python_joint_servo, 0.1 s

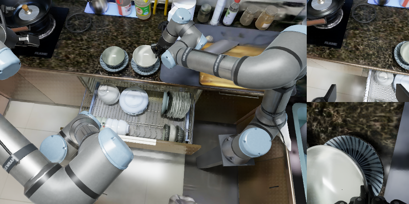R joints -47 -112 -101 -42 104 44, 521 -34 107, 1 33 -95, 2 -95 -33, 7. L joints -44 -53 -110 -85 71 41, 372 489 415, 47 2 -88, 2 -100 -1, 88. Camera -141 21 1050, 37 -2 -93, -4 -100 1
right.servo_j([-0.818, -1.963, -1.769, -0.741, 1.809, 0.760])
right.gripper.move(0.007)
left.servo_j([-0.771, -0.926, -1.927, -1.488, 1.241, 0.710])
left.gripper.move(0.088)

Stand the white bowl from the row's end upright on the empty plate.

right.servo_j([-0.825, -1.981, -1.748, -0.744, 1.813, 0.752])
right.gripper.move(0.000)
